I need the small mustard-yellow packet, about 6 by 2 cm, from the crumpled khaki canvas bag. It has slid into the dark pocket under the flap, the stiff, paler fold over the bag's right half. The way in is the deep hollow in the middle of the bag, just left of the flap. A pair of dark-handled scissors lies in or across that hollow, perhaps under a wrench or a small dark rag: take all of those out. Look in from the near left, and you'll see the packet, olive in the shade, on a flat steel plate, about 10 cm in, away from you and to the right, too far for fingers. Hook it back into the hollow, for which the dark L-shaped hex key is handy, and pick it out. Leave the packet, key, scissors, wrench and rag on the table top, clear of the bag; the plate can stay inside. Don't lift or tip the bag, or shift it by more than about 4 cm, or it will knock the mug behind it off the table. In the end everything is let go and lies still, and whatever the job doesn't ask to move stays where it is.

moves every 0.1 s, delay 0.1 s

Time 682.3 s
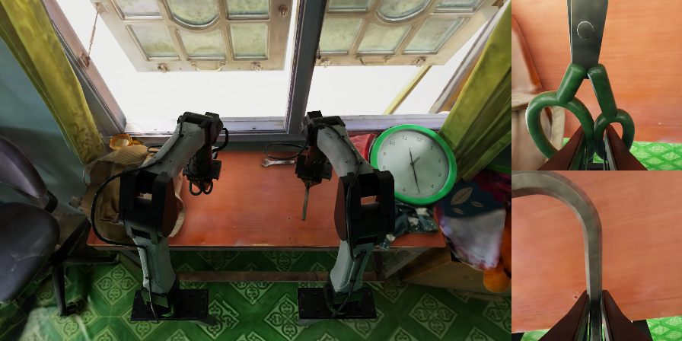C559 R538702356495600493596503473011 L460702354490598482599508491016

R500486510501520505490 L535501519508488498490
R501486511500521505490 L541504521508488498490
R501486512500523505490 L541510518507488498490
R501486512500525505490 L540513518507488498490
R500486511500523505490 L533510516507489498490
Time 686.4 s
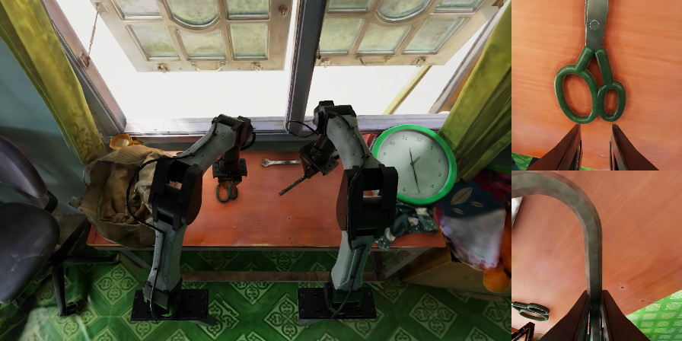C559 R537698361481598492561505421011 L475711359491598482599511510025

R500506495499497497490 L500489505504501500500
R500506496499497497490 L500490505504500499500
R500505496499497498490 L500490505504500499500
R499504497500497498490 L500489504504500499500
R499505497500497498490 L500489504503500500500
R499505497500497498490 L500489504503500500500
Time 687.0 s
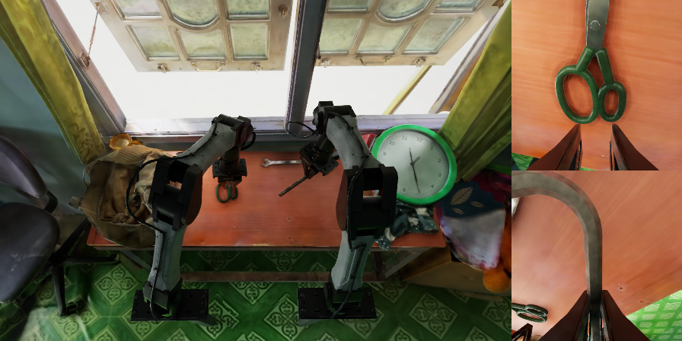C559 R537698361482598492562505422011 L475711360490598483599511510025

R499504496499497498490 L501490505504500499500
R499504496499497498490 L501490505504500499500
R499503496 L501490505504500499500
R499503496 L500490505504500499500
R500503497 L500490504504500499500
R499504497 L500489504503500500500
R499503497 L500489504503500500500
R499503497 L501489505504500499500
R499503497 L501489506504500499500
R499503497 L501490506504500499500
R499503497 L497491503502492498500
R500503497 L494492499500484498500
R500503497 L492487499500478497500
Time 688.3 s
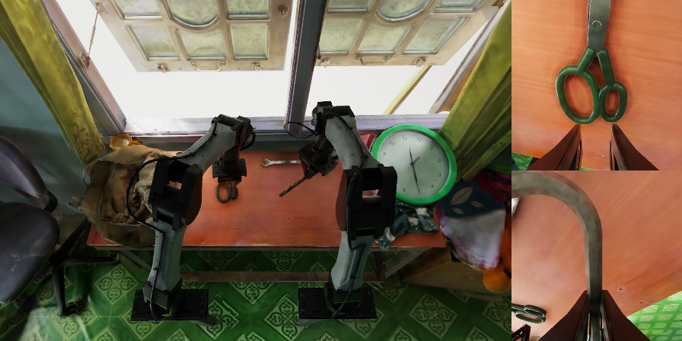C559 R537699361483598492563504422011 L474711360491598482598512514025

R500503497 L492483498500474496500
R500503497 L494478499501473495500
R500503497 L495474499503472494500
R500503497 L495470500504471494505
R500503497 L495468500504471494505
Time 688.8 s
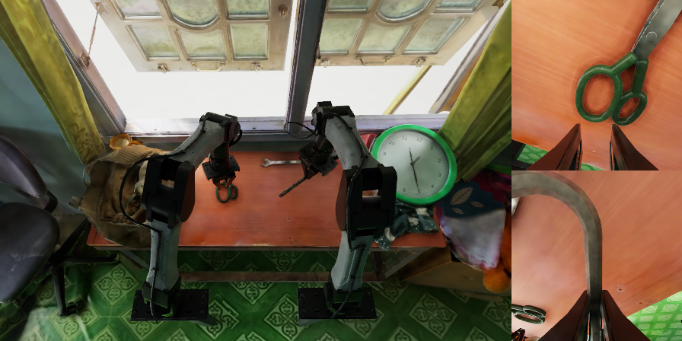C559 R537699361484598492563504423011 L470710359500597478590510543027

R500502497 L495469500504471494500
R500501499 L495471499503471495500
R486497503500506503490 L496471499503472495500
R472492508500512505490 L496471499503473495500
R470491508501513505490 L498474499503479496500
